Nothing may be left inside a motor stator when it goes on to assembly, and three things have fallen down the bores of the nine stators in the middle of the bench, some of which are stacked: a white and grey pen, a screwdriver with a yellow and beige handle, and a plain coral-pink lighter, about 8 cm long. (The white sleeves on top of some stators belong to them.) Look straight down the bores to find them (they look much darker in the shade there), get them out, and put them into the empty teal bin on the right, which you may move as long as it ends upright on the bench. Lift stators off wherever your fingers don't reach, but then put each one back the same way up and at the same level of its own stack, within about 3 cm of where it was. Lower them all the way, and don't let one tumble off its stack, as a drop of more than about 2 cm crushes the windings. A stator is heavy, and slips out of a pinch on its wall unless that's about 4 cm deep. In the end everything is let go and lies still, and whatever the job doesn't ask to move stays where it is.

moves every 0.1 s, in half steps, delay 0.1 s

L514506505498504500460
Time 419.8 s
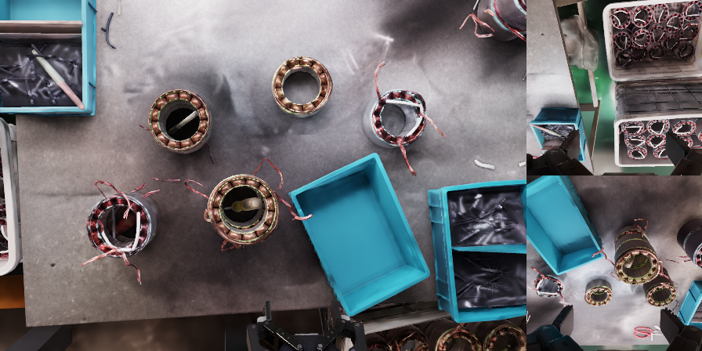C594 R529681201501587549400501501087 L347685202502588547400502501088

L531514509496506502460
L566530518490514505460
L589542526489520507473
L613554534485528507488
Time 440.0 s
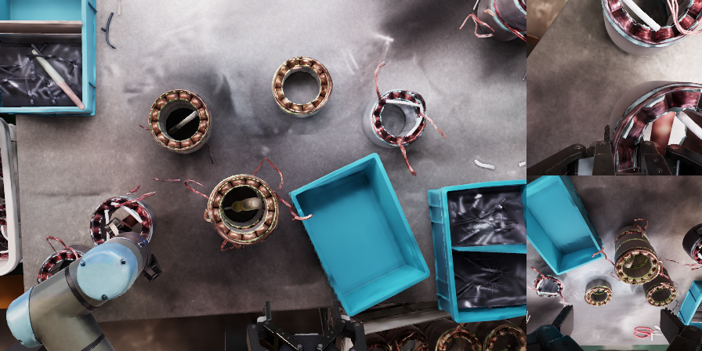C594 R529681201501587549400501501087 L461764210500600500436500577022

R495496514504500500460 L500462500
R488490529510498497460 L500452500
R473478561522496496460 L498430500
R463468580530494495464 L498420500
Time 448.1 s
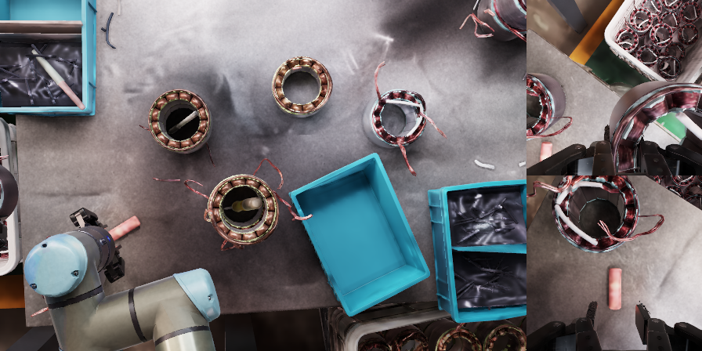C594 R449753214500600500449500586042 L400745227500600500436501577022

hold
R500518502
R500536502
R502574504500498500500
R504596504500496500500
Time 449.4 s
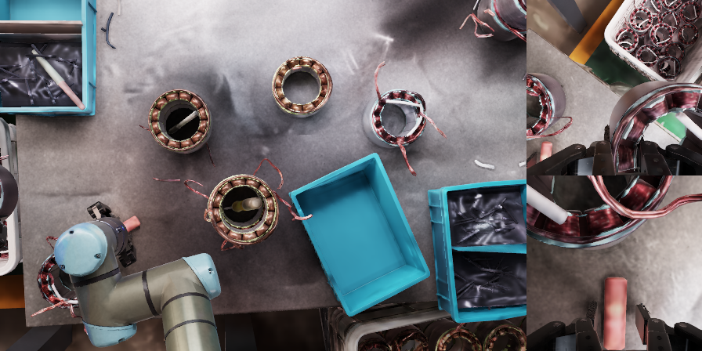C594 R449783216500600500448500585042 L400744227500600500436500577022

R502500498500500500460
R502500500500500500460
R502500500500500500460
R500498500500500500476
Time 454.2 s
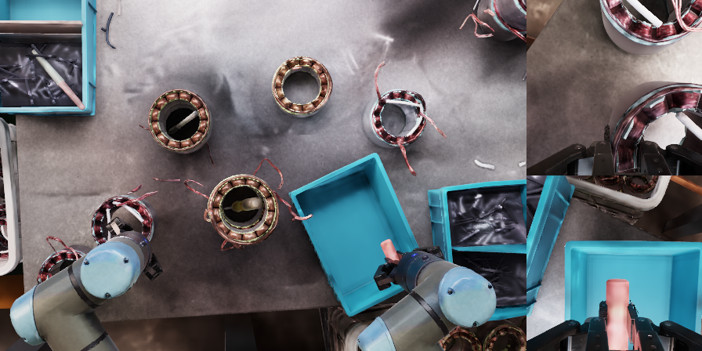C594 R585751202500600500409500458021 L461767211499600500437500578022

R494566495 L500538500
R494588495 L498546498
R491600493 L498540498
R493594493 L498528498
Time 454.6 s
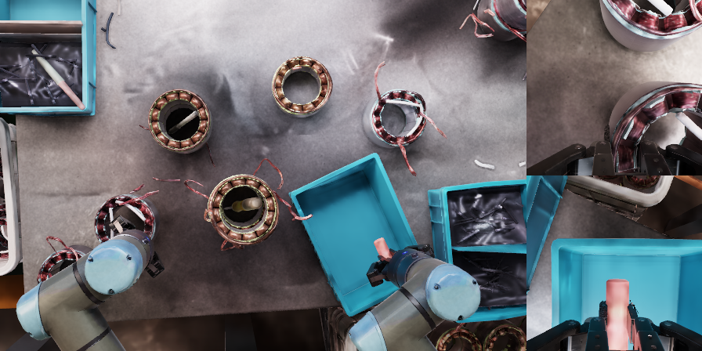C594 R585763202500600500409500458021 L461773211500600500437500578022

R494578495 L498520500
R496564496 L498520500
R498548498 L498512500
R498544498 L498506500
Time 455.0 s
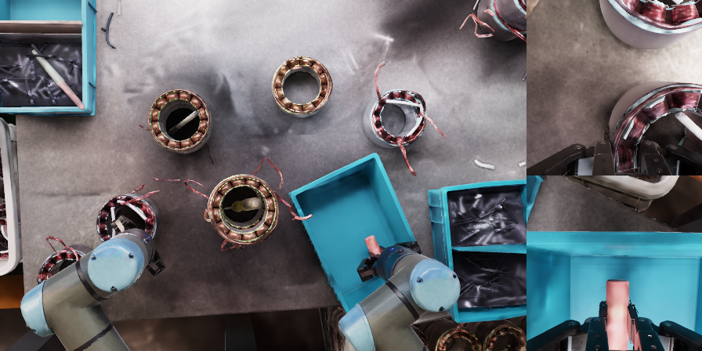C594 R584776201500600500409500458021 L461777211500600500437500578022

R498526498 L498502498502498500518
R498512498 L498502498502498500518
R498500498498498500514 L498500498500500500518
R498500498498498500512 L496502498498500500513
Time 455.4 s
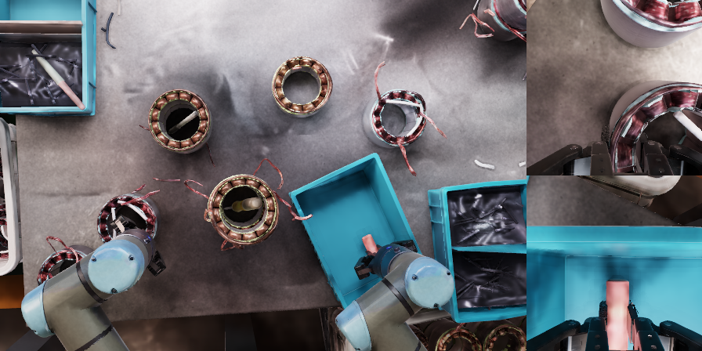C594 R584780201500600500409500458021 L461777211500600501436499577034

R500500498500500500512
R500500498500500500506
hold
hold
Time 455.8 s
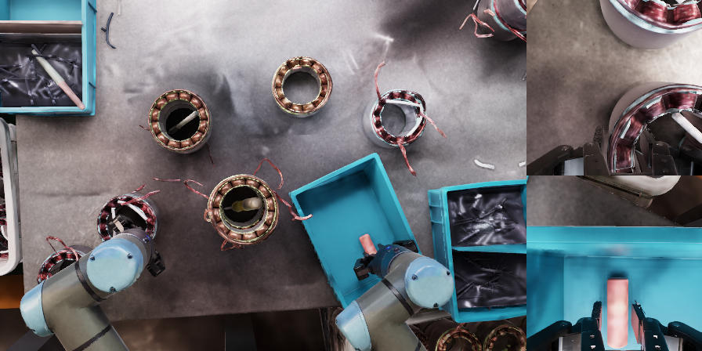C594 R584780201500600500409500458033 L461777211500600500436500577041

hold
hold
R502484500 L500482500
R500468500 L500464500
R500434500 L502422500
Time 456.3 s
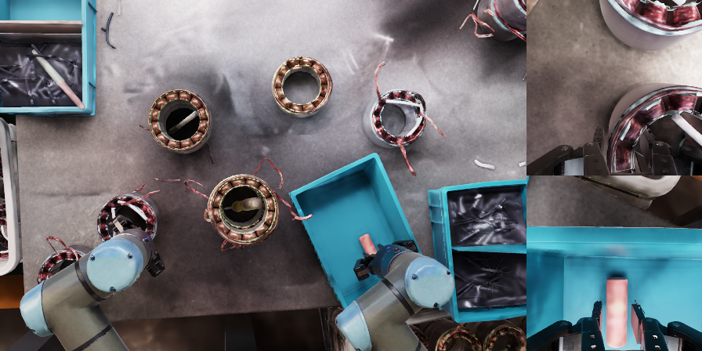C594 R584779201500600500409500458033 L460776211499600500436500577041

R500414500 L502396500
R498392502500506500500 L486390497
R496386504500512500500 L469404493
R483400514500534500493 L429432486500498500506
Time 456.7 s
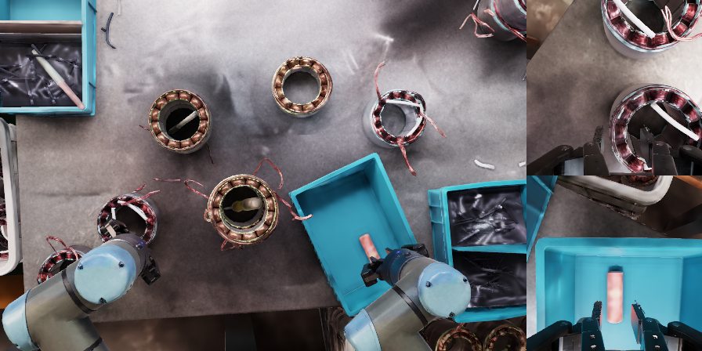C594 R583760201500600500408500461033 L458758210499600500436500577041

R473422518500552500493 L400452481500496500506
R464442523500570500494 L367468473500494500505
R464446525500574500500 L359470472
R462446527500576500500 L361474472502496498500
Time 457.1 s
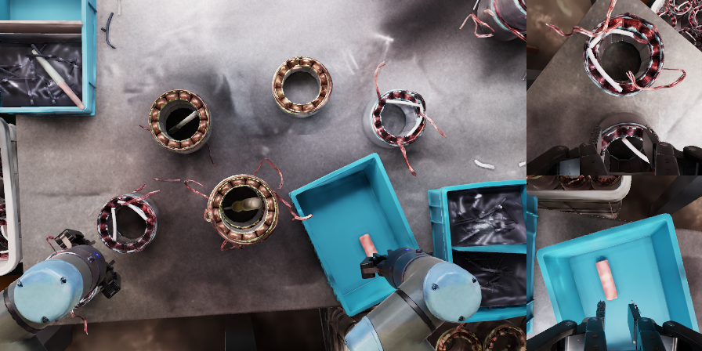C594 R579749204500600500400500492026 L440751206499600500434500575046

R462448527500574500500 L373476475502496498500
R466452523500568500500 L406482480
R468456521500562500500 L433486486500498500500
R477468516500546500500 L469494493
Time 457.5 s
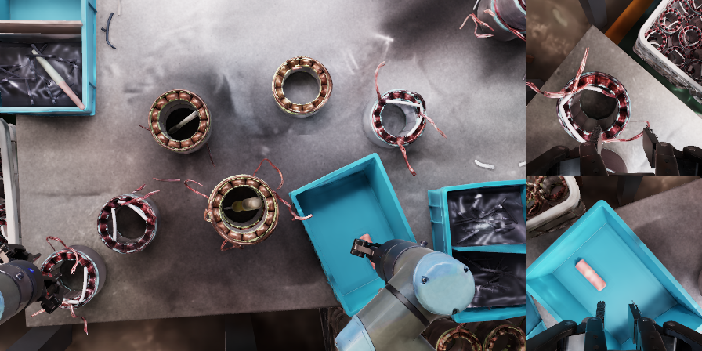C594 R572740209500600500407500537026 L419748202500600501433500574046

R483476512500532500500 L486496497
R492490505500516500500
R496496502500506500500
hold
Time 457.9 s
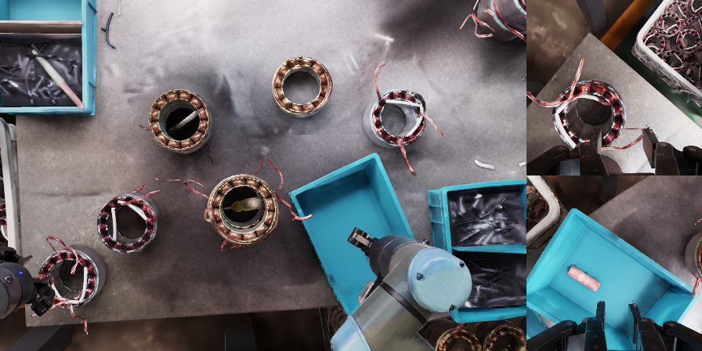C594 R569736211500600500416500554026 L417747201500600501433500574046

hold
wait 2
L500514500
L500530502
L500566502
